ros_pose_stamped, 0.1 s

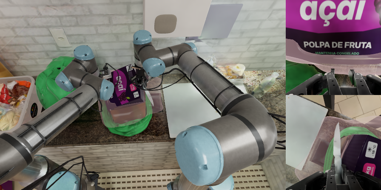R 478 -28 245, 0 -1 -100, -41 91 -1, 18. L 456 216 200, 1 0 -100, -98 -21 -1, 36. Camera -91 -1 981, 56 -2 -83, -5 -100 0
right_pose: {position: {x: 0.4781, y: -0.0285, z: 0.2452}, orientation: {x: 0.211, y: -0.977, z: 0.005, w: 0.001}}
right_gripper: {position: 0.0179}
left_pose: {position: {x: 0.4565, y: 0.2162, z: 0.2003}, orientation: {x: -0.776, y: 0.630, z: -0.004, w: 0.002}}
left_gripper: {position: 0.0359}

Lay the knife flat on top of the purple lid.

right_pose: {position: {x: 0.4774, y: -0.0262, z: 0.2442}, orientation: {x: 0.213, y: -0.977, z: 0.002, w: 0.002}}
right_gripper: {position: 0.0000}
left_pose: {position: {x: 0.4583, y: 0.2090, z: 0.1783}, orientation: {x: -0.776, y: 0.630, z: -0.002, w: 0.002}}
left_gripper: {position: 0.0358}
